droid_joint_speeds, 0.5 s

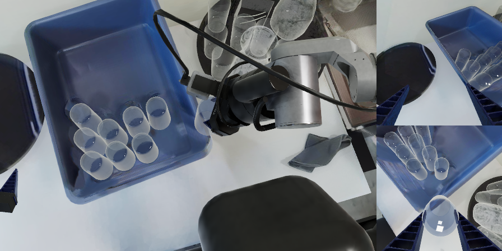R joints 58 -146 -87 -126 -105 52 -67, 347 -50 254, 26 39 -88, 83 -55 0, 52. L joints 47 66 59 -123 108 50 117, 339 422 268, 77 -29 -58, -36 -93 -2, 103. Camera 130 58 1013, 25 -7 -97, -26 -97 0

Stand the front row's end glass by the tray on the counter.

[0.17, 0.44, 0.09, -0.20, 0.03, -0.05, -0.33, 0.58, 0.00, 0.00, 0.00, 0.00, 0.00, 0.00, 0.00, 0.00]
